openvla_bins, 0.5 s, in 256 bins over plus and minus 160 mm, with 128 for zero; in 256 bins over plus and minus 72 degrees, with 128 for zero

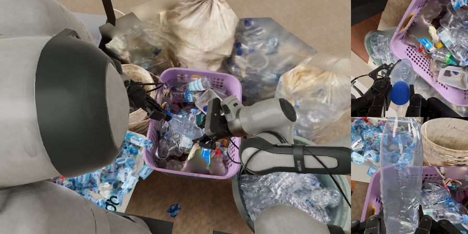R 78 65 897, -63 24 74, 18 -88 43, 51. L -33 -6 800, 69 42 59, -35 -52 78, 32. Camera 1287, 0 -45 -89

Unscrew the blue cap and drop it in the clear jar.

128 128 128 128 128 128 31 113 119 115 129 128 129 0
